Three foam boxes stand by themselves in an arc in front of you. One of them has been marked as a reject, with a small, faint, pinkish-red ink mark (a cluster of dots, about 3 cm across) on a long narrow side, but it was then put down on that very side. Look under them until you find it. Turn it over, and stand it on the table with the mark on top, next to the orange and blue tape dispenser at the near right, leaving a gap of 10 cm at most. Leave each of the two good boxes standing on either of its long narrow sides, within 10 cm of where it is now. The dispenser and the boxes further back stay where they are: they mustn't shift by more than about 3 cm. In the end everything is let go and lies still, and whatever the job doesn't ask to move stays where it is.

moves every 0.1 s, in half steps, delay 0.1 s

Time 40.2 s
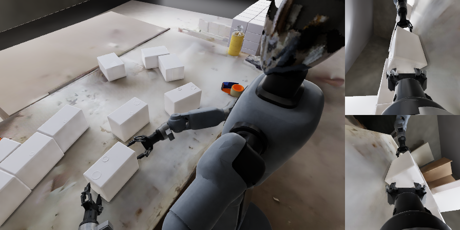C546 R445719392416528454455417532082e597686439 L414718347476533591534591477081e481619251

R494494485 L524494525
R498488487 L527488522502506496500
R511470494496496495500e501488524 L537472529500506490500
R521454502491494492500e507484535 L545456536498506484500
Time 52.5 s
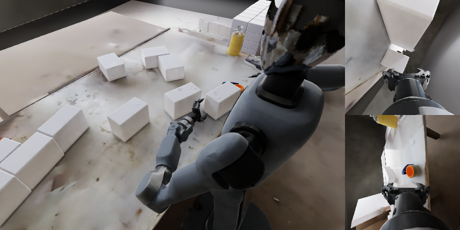C546 R628701518432549555533587464102e692608408 L552701467560509580473409531101e486675320

done
